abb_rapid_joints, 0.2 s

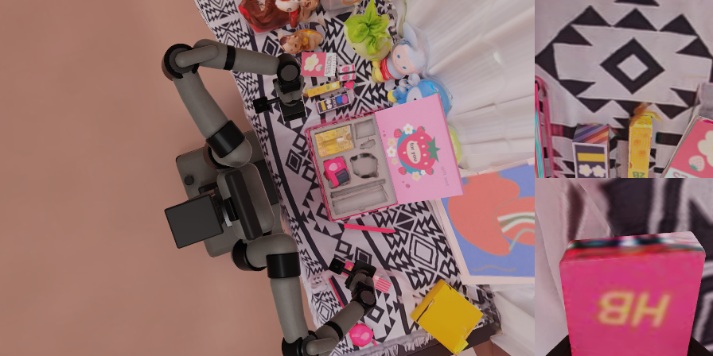R joints -54 95 -80 -112 -37 -25 -43, 300 -372 39, -1 0 -100, 71 70 0, 44. L joints -71 102 -68 -138 -35 -62 -55, 263 241 202, -1 0 -100, 5 100 0, 86. Torso joints 534. Base. Camera 123 79 2000, 0 -2 -100, 94 -33 1
T_ROB_R: MoveAbsJ [-54.3,94.6,-79.5,-112.0,-36.6,-25.4,-43.1], vmax, fine, tool0;
T_ROB_R: g_MoveTo 43.8;
T_ROB_L: MoveAbsJ [-71.0,101.6,-68.5,-137.6,-35.1,-61.8,-55.4], vmax, fine, tool0;
T_ROB_L: g_MoveTo 85.9;
Set_torso [533.9];
Set_base [0.0,0.0,0.0];

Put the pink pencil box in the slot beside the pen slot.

T_ROB_R: MoveAbsJ [-58.1,98.2,-78.8,-114.5,-33.2,-28.8,-46.8], vmax, fine, tool0;
T_ROB_R: g_MoveTo 0.0;
T_ROB_L: g_MoveTo 86.3;
